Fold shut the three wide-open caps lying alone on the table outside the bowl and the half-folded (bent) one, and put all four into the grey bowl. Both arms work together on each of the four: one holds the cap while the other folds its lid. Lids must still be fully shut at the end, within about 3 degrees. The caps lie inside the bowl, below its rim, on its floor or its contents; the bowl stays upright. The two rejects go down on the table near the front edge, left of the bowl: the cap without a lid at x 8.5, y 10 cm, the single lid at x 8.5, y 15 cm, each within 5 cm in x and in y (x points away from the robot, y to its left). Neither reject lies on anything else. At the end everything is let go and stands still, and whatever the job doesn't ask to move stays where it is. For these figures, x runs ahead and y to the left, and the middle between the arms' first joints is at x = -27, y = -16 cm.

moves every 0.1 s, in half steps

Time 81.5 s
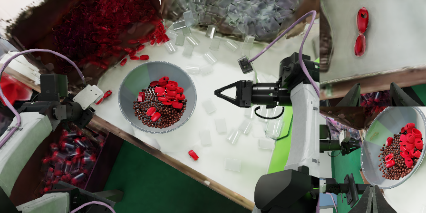C570 R538634310414545523551578537000 L437674311517592536575512435032

L497542563541544505500
L509508559534530500500
L511494546526518498500
L511490528516512496500
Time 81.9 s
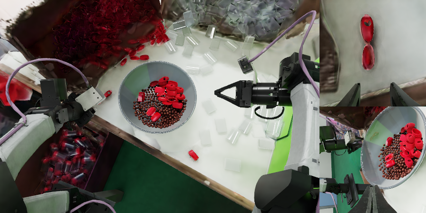C570 R538634310414545523551578537000 L436678317519587545565523428032

L509496518511508494500
L508498511506506494500
L507500510506506494500
L507502505504504495500
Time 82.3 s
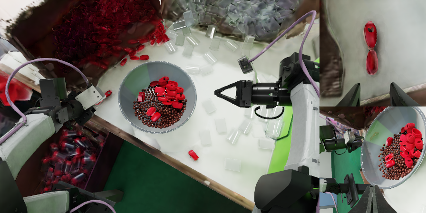C570 R538634310414545523551578537000 L437677319521585547564525427032

L505502502
hold
hold
hold
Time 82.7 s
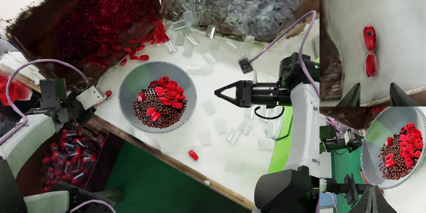C570 R538634310414545523551578537000 L437677319523585548563525427032

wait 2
L498504505
L499508512497496499500
L500514518
L502512526
